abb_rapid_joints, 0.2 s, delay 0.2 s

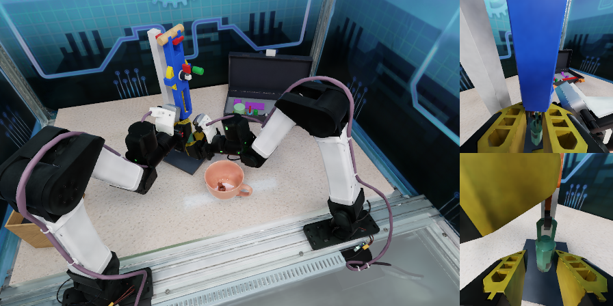R joints 39 117 46 56 -15 -3, 370 44 90, 57 78 -25, 81 -59 -1, 39. L joints -31 97 32 62 9 -1, 373 51 177, 76 -64 -6, -64 -77 1, 18. Camera -225 73 694, 64 -17 -75, -26 -96 0
T_ROB_R: MoveAbsJ [39.0,117.1,46.4,56.0,-14.5,-3.4], vmax, fine, tool0;
T_ROB_R: g_MoveTo 39.2;
T_ROB_L: MoveAbsJ [-30.7,97.5,32.0,62.1,9.1,-0.7], vmax, fine, tool0;
T_ROB_L: g_MoveTo 17.5;

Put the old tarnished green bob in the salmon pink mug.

T_ROB_R: MoveAbsJ [37.9,117.1,46.8,55.8,-15.5,-3.9], vmax, fine, tool0;
T_ROB_R: g_MoveTo 39.6;
T_ROB_L: g_MoveTo 0.0;
